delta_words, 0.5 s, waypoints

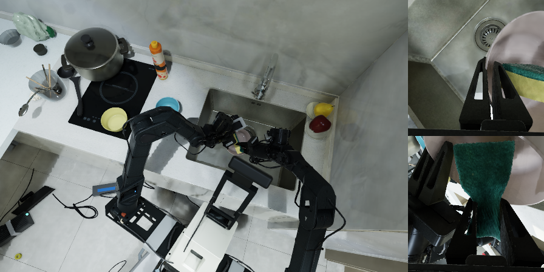R 148 915 311, -74 56 37, 27 75 -60, 20. L 122 915 385, 54 69 47, 45 23 -86, 5. Camera 1006, 0 93 37, 100 0 0

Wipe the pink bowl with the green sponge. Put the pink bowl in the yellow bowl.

R left 10 down 5 away 9 tipaway 0 close 20 L right 1 up 1 tipaway 0 close 5
